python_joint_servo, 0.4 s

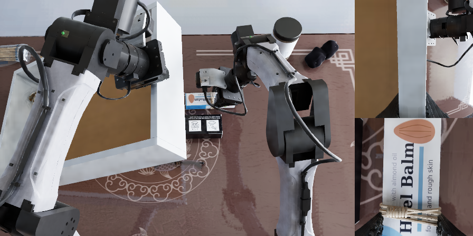R joints 6 133 104 -60 -25 -84, 438 -114 25, -3 42 -91, 100 -1 -4, 40. L joints -22 102 118 -78 20 -30, 353 27 306, 28 -47 -83, -3 -87 49, 15. Camera -4 -1 860, 42 0 -91, -5 -100 -2
right.servo_j([0.097, 2.329, 1.815, -1.045, -0.433, -1.459])
right.gripper.move(0.040)
left.servo_j([-0.385, 1.776, 2.062, -1.358, 0.341, -0.525])
left.gripper.move(0.015)

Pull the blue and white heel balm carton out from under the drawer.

right.servo_j([-0.054, 2.297, 1.865, -1.163, -0.433, -1.614])
right.gripper.move(0.035)
left.servo_j([-0.387, 1.778, 2.065, -1.334, 0.337, -0.534])
left.gripper.move(0.000)
